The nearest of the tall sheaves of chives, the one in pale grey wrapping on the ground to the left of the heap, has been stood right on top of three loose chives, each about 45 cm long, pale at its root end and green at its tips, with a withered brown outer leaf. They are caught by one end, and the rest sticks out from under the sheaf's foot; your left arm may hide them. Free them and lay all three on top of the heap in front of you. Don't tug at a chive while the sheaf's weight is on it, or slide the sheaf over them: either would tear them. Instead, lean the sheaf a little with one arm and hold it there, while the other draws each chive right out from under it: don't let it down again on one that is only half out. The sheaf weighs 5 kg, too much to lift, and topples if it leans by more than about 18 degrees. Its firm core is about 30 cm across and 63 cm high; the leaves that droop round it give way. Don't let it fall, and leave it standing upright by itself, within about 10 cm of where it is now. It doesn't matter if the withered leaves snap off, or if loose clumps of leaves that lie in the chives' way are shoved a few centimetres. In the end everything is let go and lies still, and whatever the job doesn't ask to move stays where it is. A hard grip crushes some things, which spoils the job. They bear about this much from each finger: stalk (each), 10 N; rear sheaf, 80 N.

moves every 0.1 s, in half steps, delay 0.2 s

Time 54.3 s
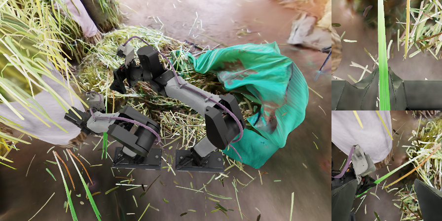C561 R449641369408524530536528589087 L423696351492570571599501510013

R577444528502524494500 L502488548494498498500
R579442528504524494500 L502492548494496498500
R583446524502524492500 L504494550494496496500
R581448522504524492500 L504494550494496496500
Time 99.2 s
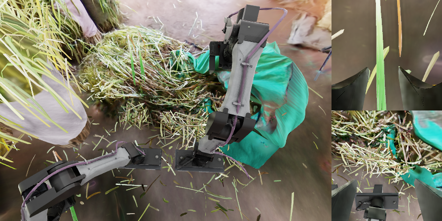C561 R556631370504586550600500493087 L381732263469576557586497551045

L501500486504498506500
L499498488504498506500
L496494490504498506500
L494490490504498506500
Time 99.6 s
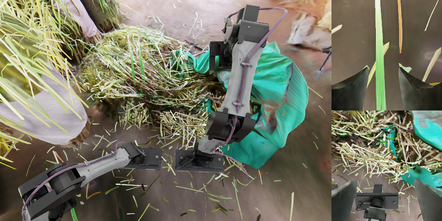C561 R556631370504586550600500493087 L382733262469576558586497551045

L494490490504498506500
L494490492504498506500
L496492494504498504500
L496494496
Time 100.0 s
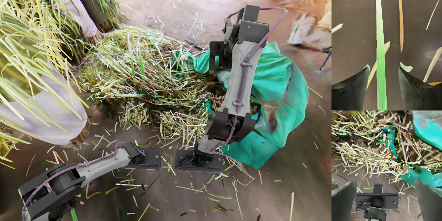C561 R556631370504586550600500493087 L381733261469576557586497551045

L496494498
hold
hold
hold
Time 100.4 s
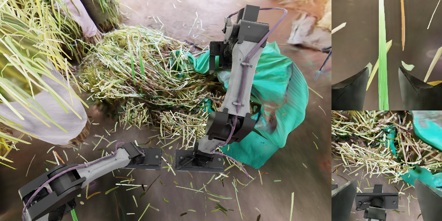C561 R556631370504586550600500493087 L381732261467574558586498551045

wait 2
L500508500
L500518500
L500522500
L500520500
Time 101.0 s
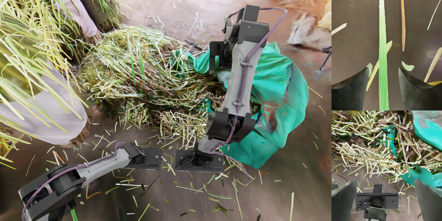C561 R556631370504586550600500493087 L381733261467574559586498551045

L498512498
L498508496
L498508498498498502465
L498508498498500502465
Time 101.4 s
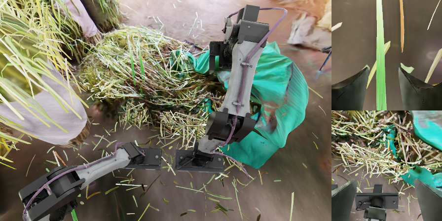C561 R556631370504586550600500493087 L381735261467574559586496551045

L504508500500500498479
L506506502
L502506500
L504506500
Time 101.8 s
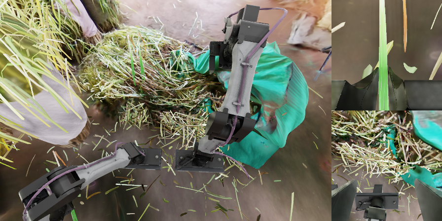C561 R556631370504586550600500493087 L381735261466573559586498551013

L504504502
L504500502
L504488502
L504474500
L502458500
L498440498
L490434492494500504500
L483430483492500508500
L479436481490500510500
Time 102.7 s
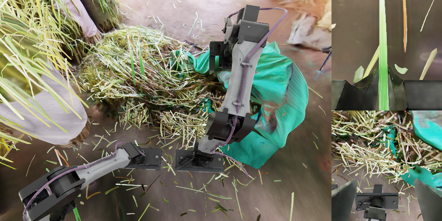C561 R556631370504586550600500493087 L383734263470573562585492551013

L479446483490500510500
L481452483492500510500
L483454485492500510500
L481454483492500510500
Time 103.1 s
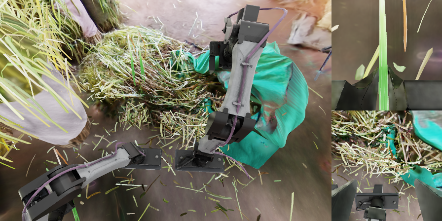C561 R556631370504586550600500493087 L383731263470573561586492551013

L483454485492500510500
L483460487492500508500
L488472489494500506500
L496488496
hold
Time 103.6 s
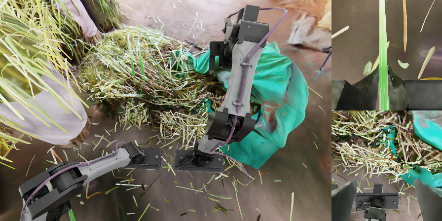C561 R556631370504586550600500493087 L381726261467574559586497551013

hold
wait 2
L512496501500500496500
L522490499498502494500
L544476496493506488500
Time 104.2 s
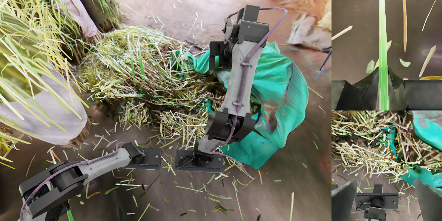C561 R556631370504586550600500493087 L381725261467574558586498551013

L564466493489508483500
L560474493489508485500
L580468500487512481500
L602460511487516473500
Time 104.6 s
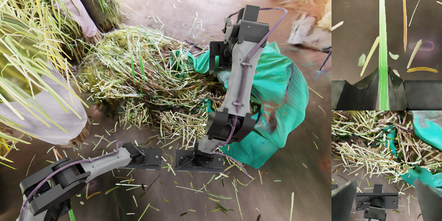C561 R556631370504586550600500493087 L387720260473578557586493550013

L613444525487520469500
L603436529485522473500
L594436547487524477500
L587440560489524477500
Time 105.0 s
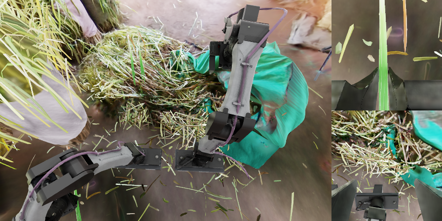C561 R556631370504586550600500493087 L401709263487583554588484545013

L576442578491524482500
L566446591493524484500
L554458591495518488500
L546470584496512490500
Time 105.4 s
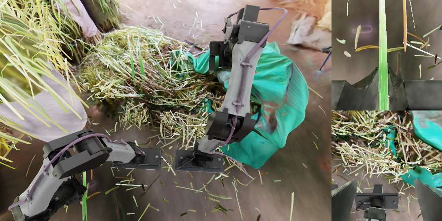C561 R556631370504586550600500493087 L415694274501587549591479535013

L540480574501508488500
L538484578503506488500
L536486582502506492500
L533490574502504492500
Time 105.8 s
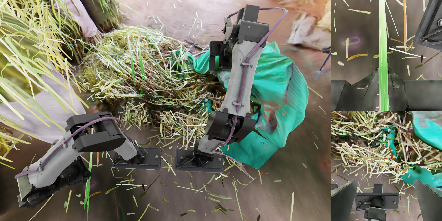C561 R556631370504586550600500493087 L419687285505589546594480529013

L530492578506502494500
L530494584508502494500
L527500569508500492500
L525500571510498494500
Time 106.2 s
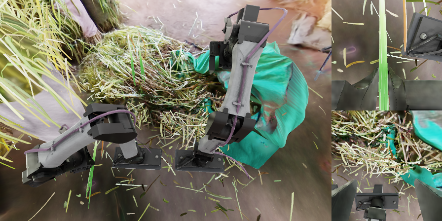C561 R556631370504586550600500493087 L422683295507590543595482524013

L528500577512500493500
L530498590514502495500
L528498589514502497500
L528500589516500493500
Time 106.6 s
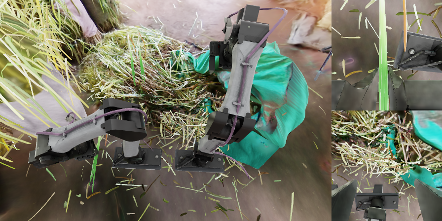C561 R556631370504586550600500493087 L425681306507589545597483519013

L528500587516500491500
L528498585516500491500
L530498584517500489500
L530496582517502487500
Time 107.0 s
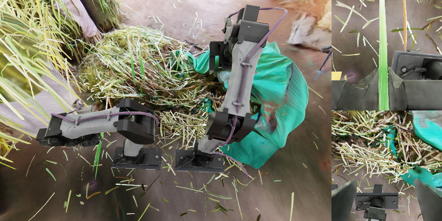C561 R556631370504586550600500493087 L428678319506587549598486513013

L532498582517502485500
L532496582515502485500
L534494582515504485500
L534492582513504483500
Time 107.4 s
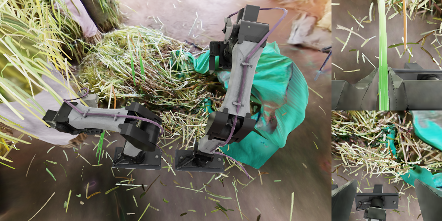C561 R556631370504586550600500493087 L431676332508584554599486507013

L530490582513504483500
L528484585511504482500
L524480589511504482500
L518478593509504484500
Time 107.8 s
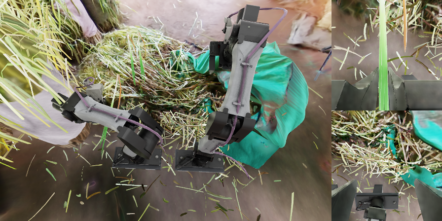C561 R556631370504586550600500493087 L435674344513580559599484500013

L518480593507502484500
L515488571503500484500
L513492571501500486500
L510492581501500488500
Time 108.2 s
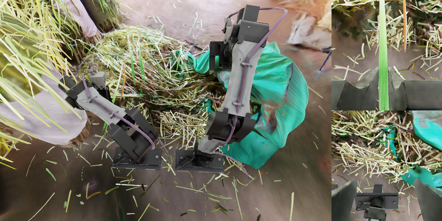C561 R556631370504586550600500493087 L437670358518576562598482494013

L508492580500502490500
L506498580498498492500
L502502584498498494500
L502504590496498494500
